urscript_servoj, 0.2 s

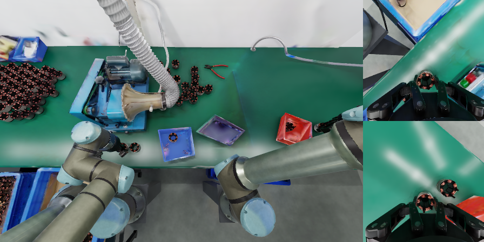R joints 23 -59 98 -129 -90 -102, 366 -767 30, 0 1 -100, -58 81 1, 49. L joints 74 -108 155 -137 -90 29, 262 313 31, 0 0 -100, 70 71 0, 49. Camera 150 6 788, 32 0 -95, 0 -100 0
servoj([0.3976, -1.0372, 1.7169, -2.2571, -1.5683, -1.7780]) # right
rq_move(112) # right
servoj([1.2856, -1.8918, 2.6994, -2.3848, -1.5788, 0.5121]) # left
rq_move(112) # left

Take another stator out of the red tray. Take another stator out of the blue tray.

servoj([0.3959, -1.0395, 1.7199, -2.2644, -1.5671, -1.7740]) # right
rq_move(73) # right
rq_move(73) # left
